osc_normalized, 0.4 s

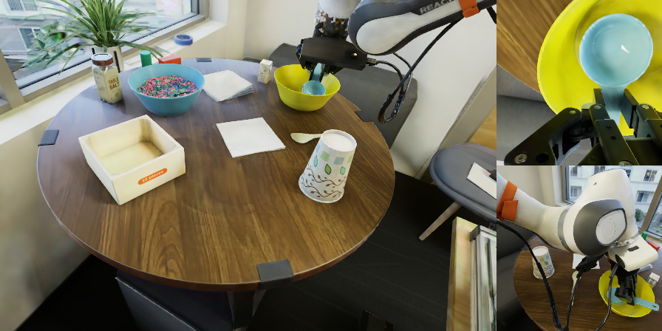R 621 -234 67, 15 -39 -91, 94 34 1, 22. Camera 423 511 400, 33 -67 -67, -85 -51 10

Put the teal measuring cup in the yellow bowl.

[0.007, -0.003, -0.002, 0.000, -0.007, 0.003, 0.15]
